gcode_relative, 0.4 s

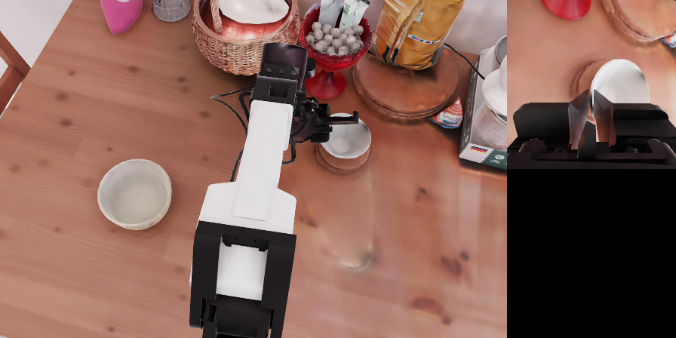R 582 -26 65, 42 -40 -82, -1 -90 43, 4. Camera 139 -14 766, 44 10 -89, 23 -97 0

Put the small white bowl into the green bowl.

G91 G1 X-32.7 Y46.7 Z10.7 A1.2 B-0.3 C6.7 S0.0
